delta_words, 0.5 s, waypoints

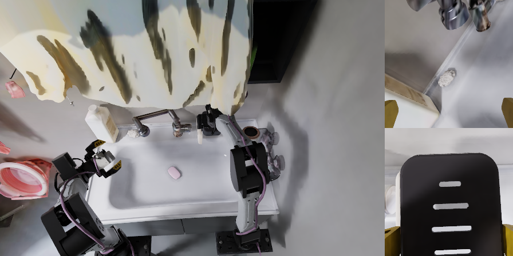R 81 862 582, -4 88 48, 100 1 6, 83. L -343 834 416, 51 34 79, 59 53 -60, 94. Camera 985, -1 84 54, 100 1 0

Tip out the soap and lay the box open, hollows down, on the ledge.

R left 2 down 1 away 1 tipleft 1 close 23 L right 0 open 1
